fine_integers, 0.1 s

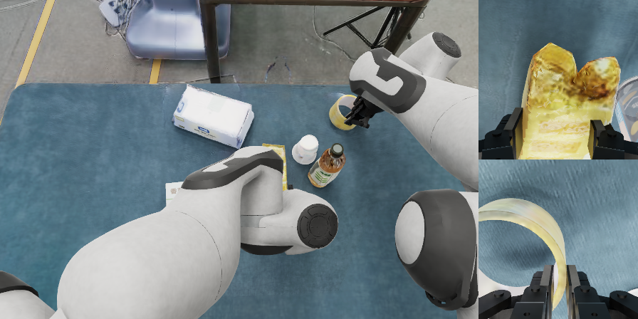R 676 -352 81, 6 25 -97, -96 27 1, 9. L 438 -125 86, 38 4 -93, -13 99 -1, 41. Camera 224 -14 883, 39 -1 -92, -4 -100 0
67580,-35227,8145,-17716,23313,2398,941,43808,-12496,8595,-1748,27472,263,4086

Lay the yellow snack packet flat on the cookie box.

67589,-35233,8148,-17716,23313,2398,0,43892,-12666,8106,-1860,27557,342,194
